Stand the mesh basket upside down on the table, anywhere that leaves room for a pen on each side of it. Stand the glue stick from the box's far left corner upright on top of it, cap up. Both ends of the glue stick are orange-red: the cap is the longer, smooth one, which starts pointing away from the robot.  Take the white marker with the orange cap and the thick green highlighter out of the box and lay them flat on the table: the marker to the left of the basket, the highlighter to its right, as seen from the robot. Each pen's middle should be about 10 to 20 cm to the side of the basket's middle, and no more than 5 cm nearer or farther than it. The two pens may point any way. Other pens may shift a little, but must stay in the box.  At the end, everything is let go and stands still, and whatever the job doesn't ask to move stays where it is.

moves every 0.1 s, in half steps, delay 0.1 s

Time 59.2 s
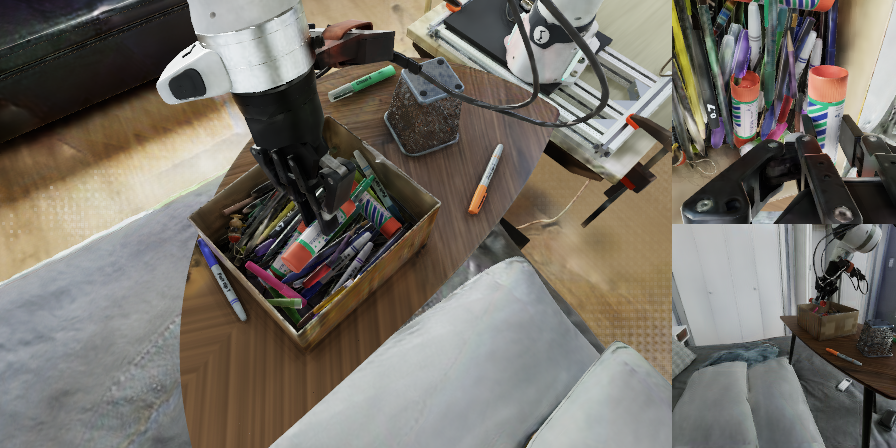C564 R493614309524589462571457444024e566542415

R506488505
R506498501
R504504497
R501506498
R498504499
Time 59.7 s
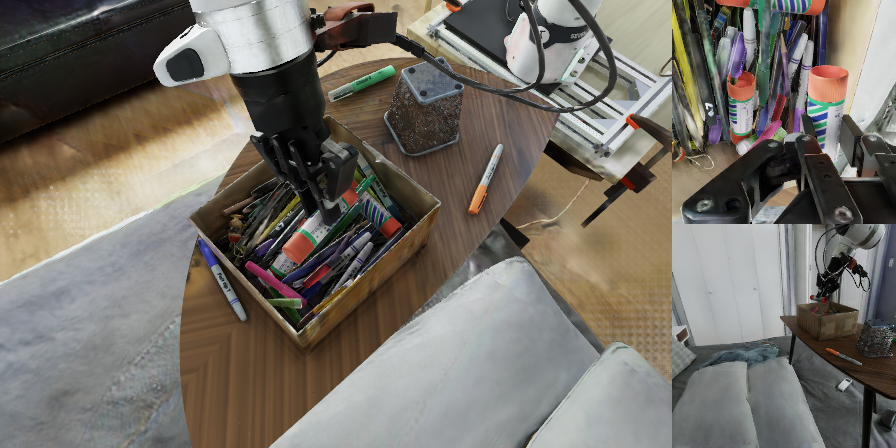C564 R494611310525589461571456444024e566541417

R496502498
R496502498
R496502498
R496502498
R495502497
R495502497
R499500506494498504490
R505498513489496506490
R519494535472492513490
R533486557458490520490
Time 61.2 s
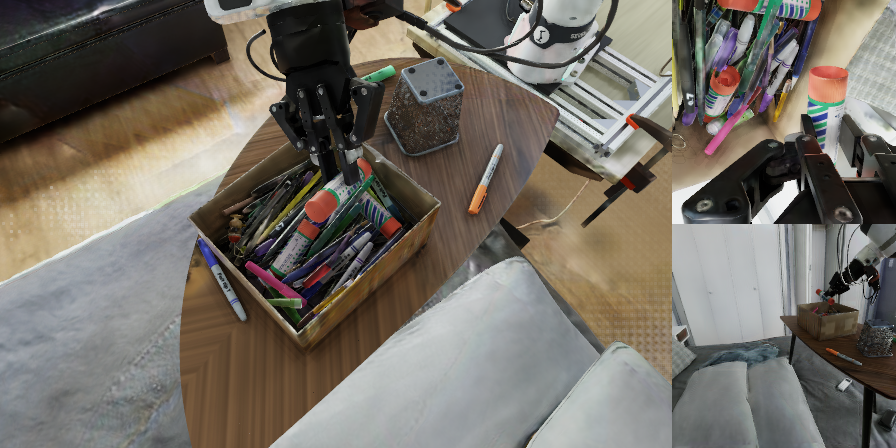C564 R500607320522567429582448475024e581529430

R576488630438490539490
R578486627436488538490
R577482624432486537490
R574482621431486534490
R572482615431486534490
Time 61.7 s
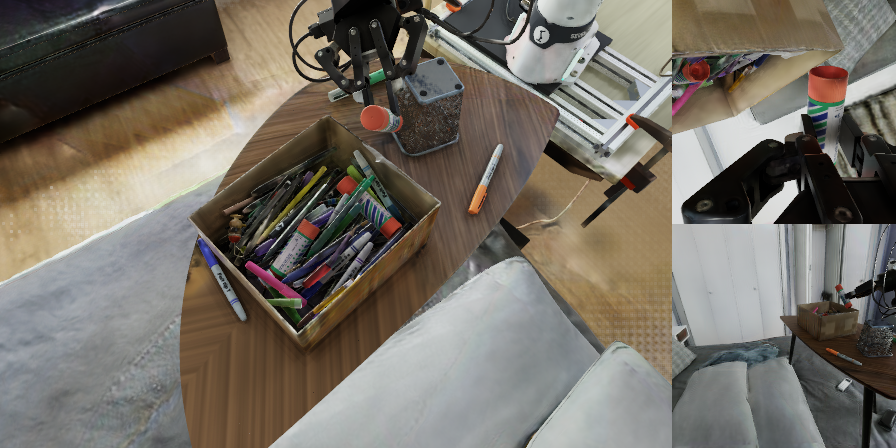C564 R512604341519535408592462504024e597523439

R572486615432486532490
R573492613432486532490
R567498606436488530490
R559508600440488525490
R546516577454490518490
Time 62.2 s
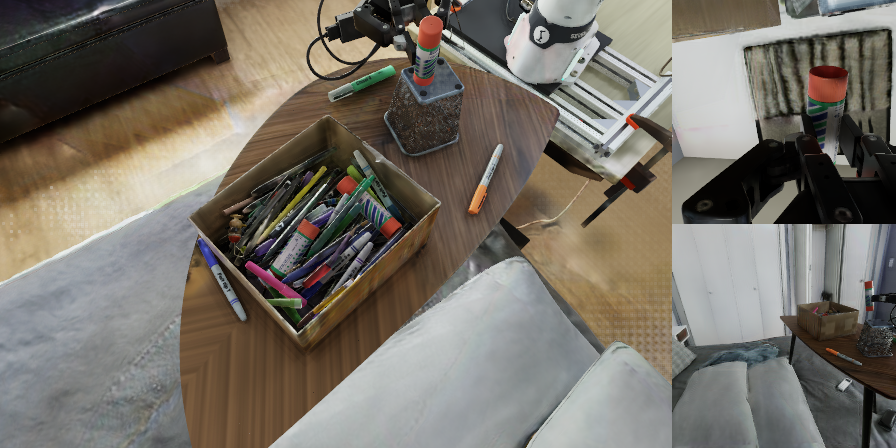C564 R525601362525498403596488525024e596523444

R537520559467490513490
R524518533482492509490
R517514517493492506490
R514508509498494504490
R510504507502494501490
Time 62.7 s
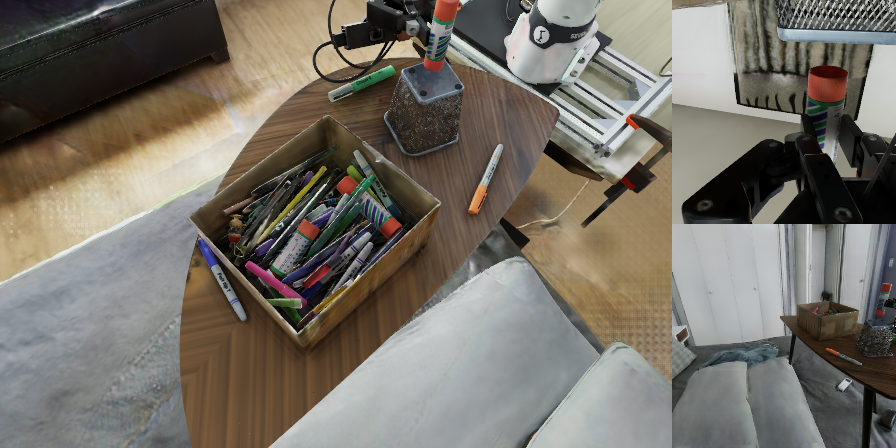C564 R529602370527481406596500528024e587525444

R510504507502494501490
R510506507504494502490
R507504508502494501490
R502502505
hold
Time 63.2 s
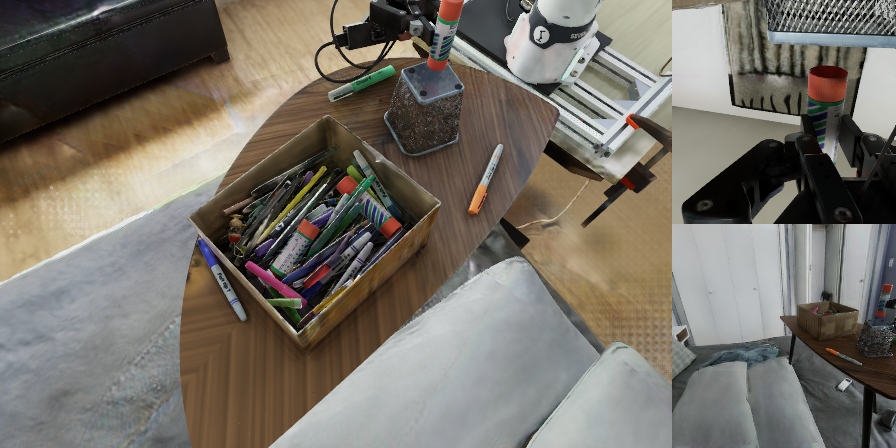C564 R531603371529482406595500530024e586525444

hold
hold
hold
hold
hold
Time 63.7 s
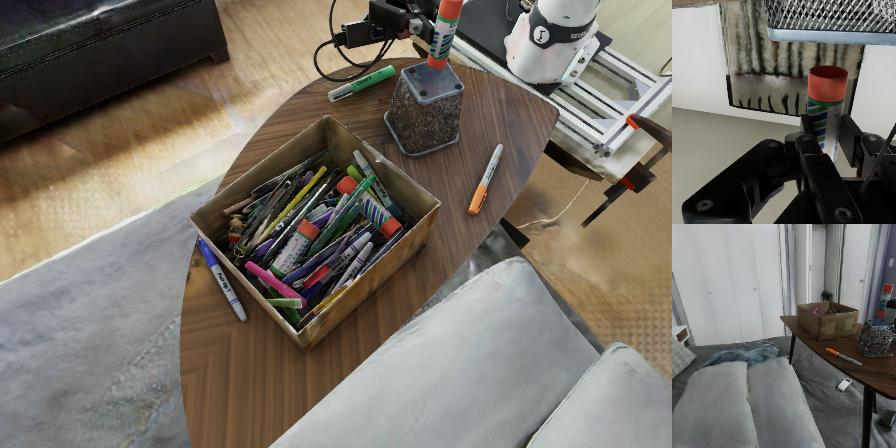C564 R530603372530482406595500530024e586525444

hold
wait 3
R501504498
R502510496502500501490
R502520496
R502530496504500502490
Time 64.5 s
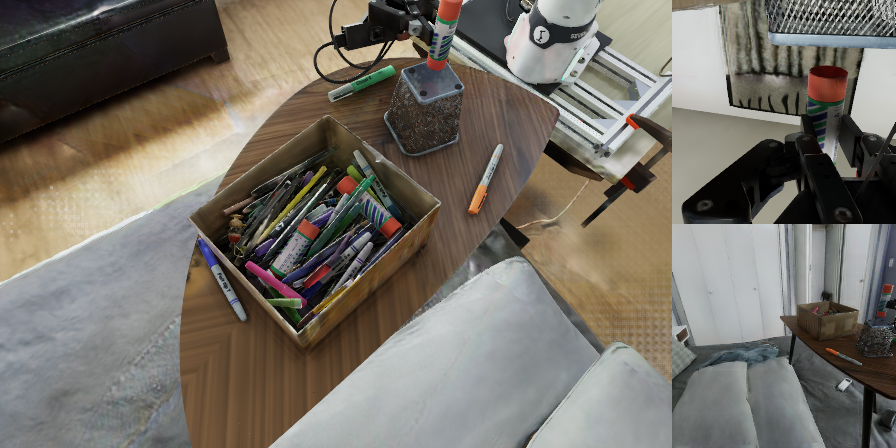C564 R530603371530482406595500531024e585525444

R502534496
R499536497
R497532496
R497526496
R497520496
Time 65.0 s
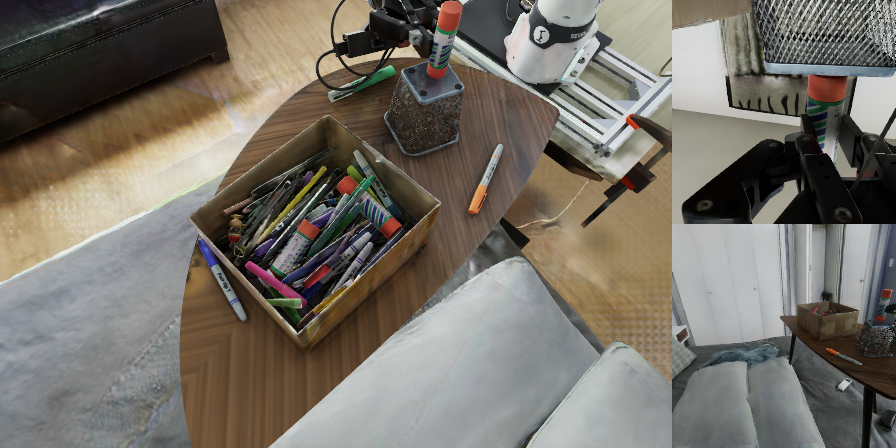C564 R531607371530482407595499531024e582526444

R497514496
R497510496505502503490
R497510496505502503490
R499510497
R499506497
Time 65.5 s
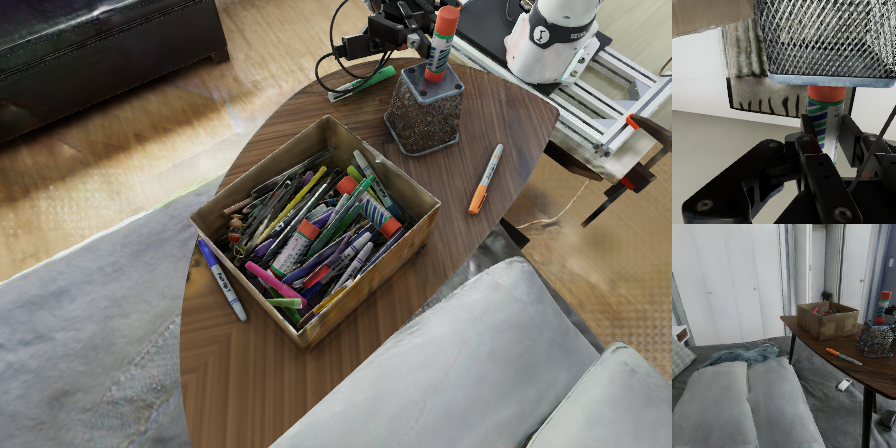C564 R530608371530482406595499531024e581527444

R501504498
hold
hold
R503500499501500503526
R503500499502500501526
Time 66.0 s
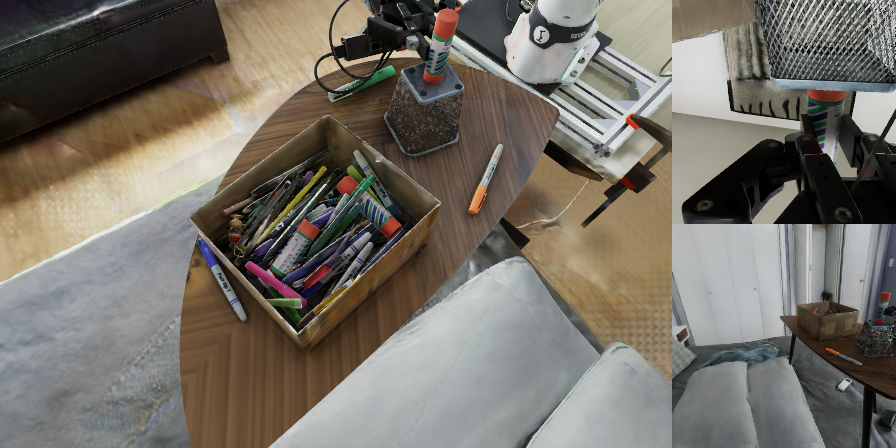C564 R530609371530483406595500531024e581527444

R503500499502500501526
R503498499500500500518
R504496500500500500509
R504496500
R504496502
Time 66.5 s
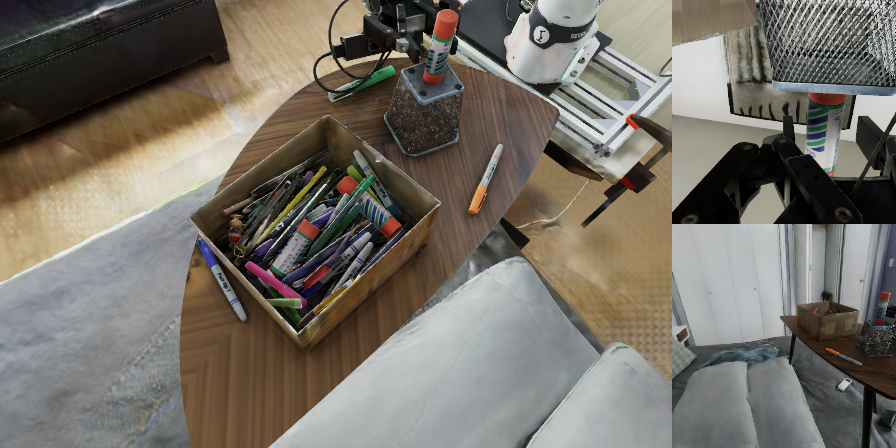C564 R530609371530485406595500531050e582527444

R504498502
R502498501
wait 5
R497500507
R493500515
R488502536
R480504557
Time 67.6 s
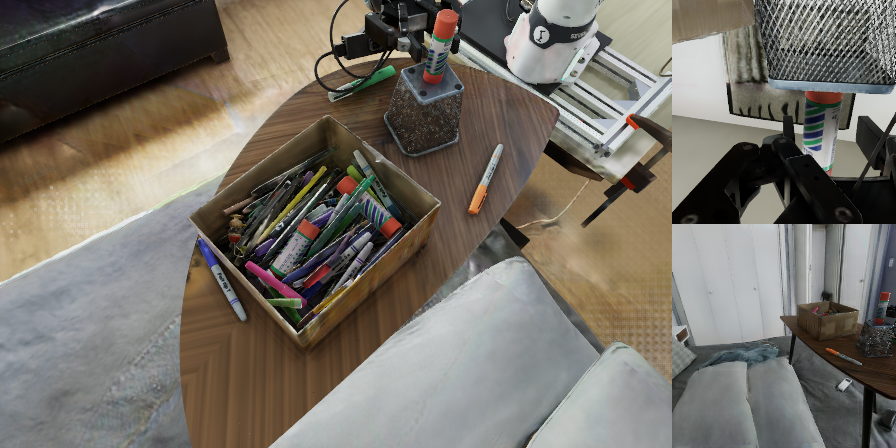C564 R531609371530485406595500531050e582526444

R471496581
R463484598
R463482589
R466484573
R475490544495496496500
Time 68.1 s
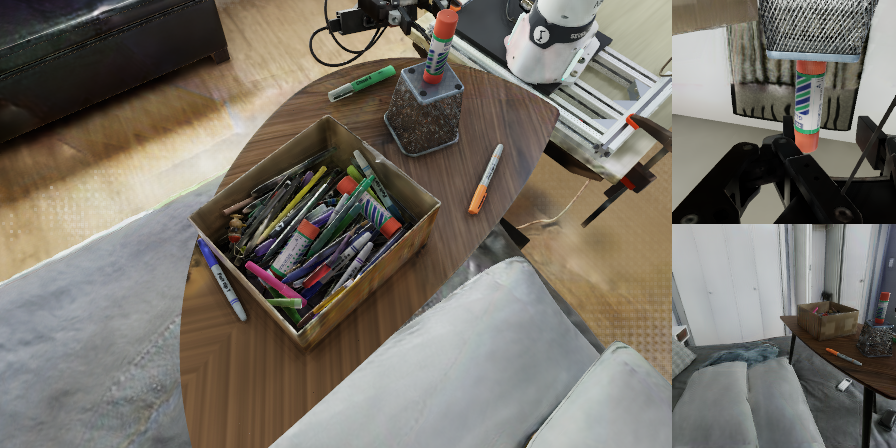C564 R527608386528486405596501528050e582526447

R484496521495494496500
R487502509495494496500
R488504508495494496500
R488504508495494496500
R488504508495494496500
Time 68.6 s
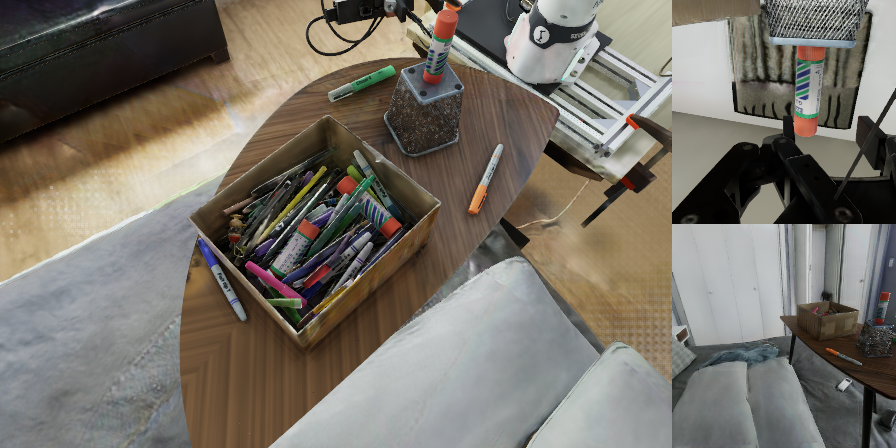C564 R526607388528486405596501529050e582527448

R488504508
R489506506
R494504504
hold
hold
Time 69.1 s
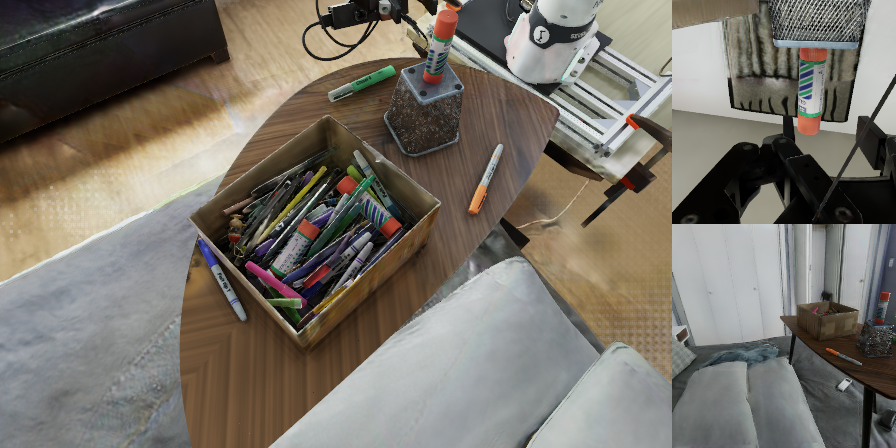C564 R525608388531483406595499531050e577528448

R502494501
R504494500
R504496500
R505496498
R505496498
R505496498
R505496498
R505498498
R505500498
R503502499
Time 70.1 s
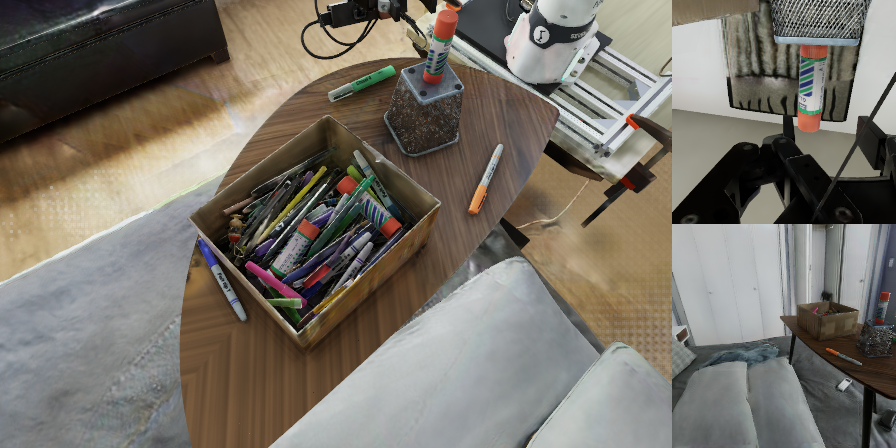C564 R524607389531483406595500531050e577528448

R503502499
hold
hold
hold
R496502498
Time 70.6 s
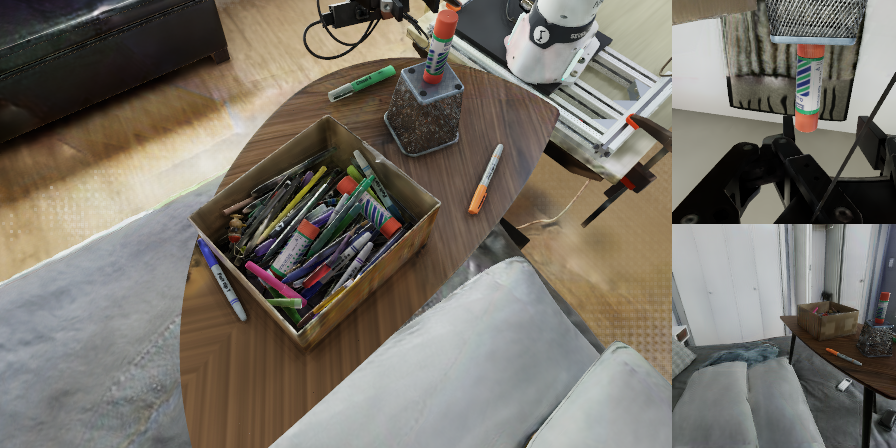C564 R525607389531483406595500531050e578528448

R496502498
hold
hold
hold
hold
hold
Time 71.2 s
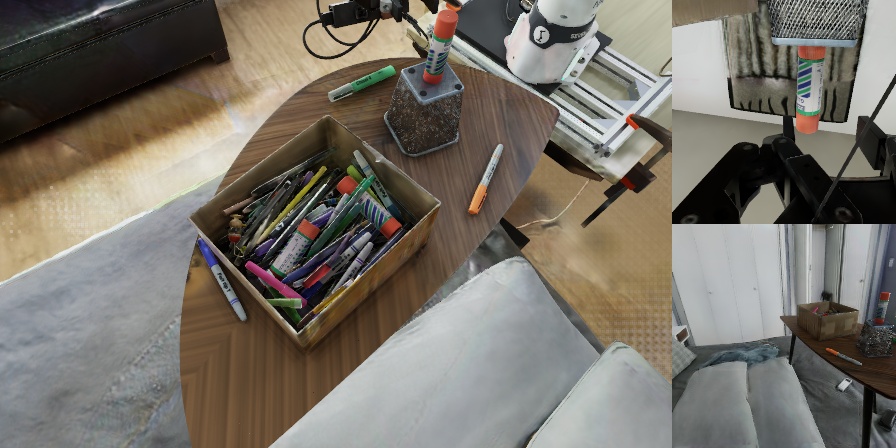C564 R525607389531484406595500531050e578528448

hold
hold
hold
hold
hold
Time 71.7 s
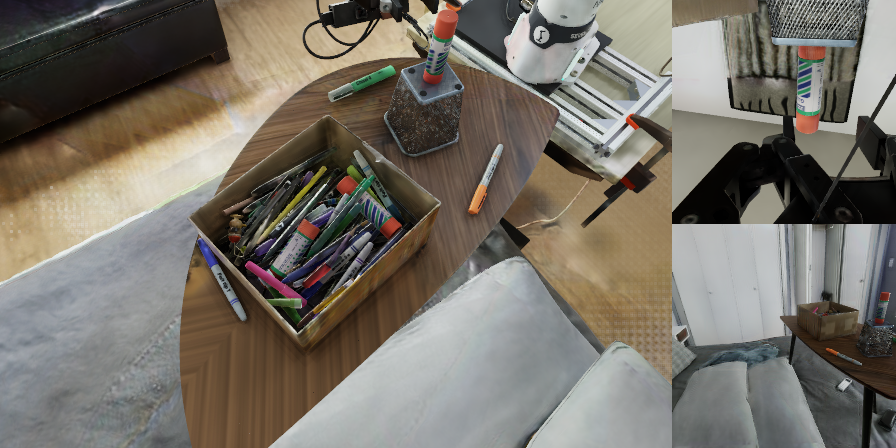C564 R525607389530484406595500531050e578528448

hold
hold
hold
hold
hold
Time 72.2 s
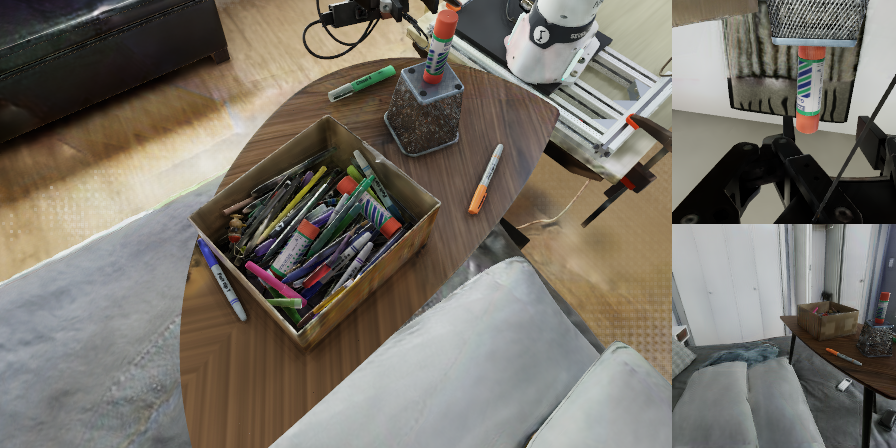C564 R525607389530484406595500531050e578528448

done
